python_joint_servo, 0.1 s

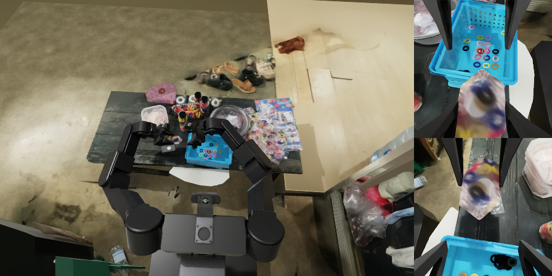R joints -61 6 54 -59 -60 53 60, 499 109 201, -5 71 -70, 100 8 1, 72. L joints 51 -37 -37 61 76 -78 -64, 490 196 197, 4 -79 -61, -100 -6 0, 47. Camera -99 -5 1276, 49 1 -87, 5 -100 1
right.servo_j([-1.069, 0.096, 0.939, -1.025, -1.052, 0.931, 1.041])
right.gripper.move(0.072)
left.servo_j([0.882, -0.643, -0.654, 1.072, 1.333, -1.354, -1.114])
left.gripper.move(0.047)

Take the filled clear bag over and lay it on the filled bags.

right.servo_j([-1.064, 0.049, 0.945, -1.002, -1.023, 0.912, 1.026])
left.gripper.move(0.044)
